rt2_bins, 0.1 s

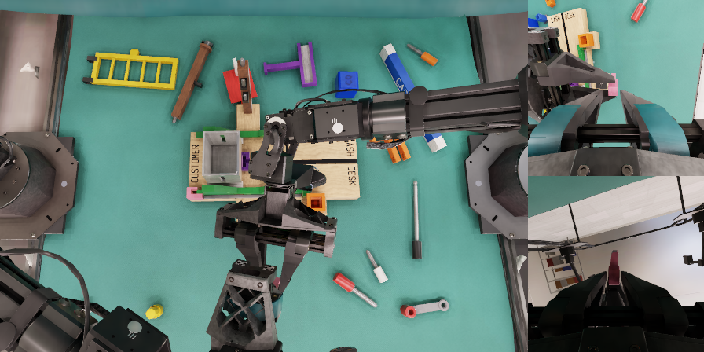R -169 3 183, -92 7 -39, -17 -96 23, 14. L -184 9 199, 36 -28 -89, -92 7 -39, 22. Camera -130 10 673, 22 0 -98, 0 -100 0

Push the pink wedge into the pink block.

0 128 128 128 128 128 128 255 128 127 128 128 128 128 167
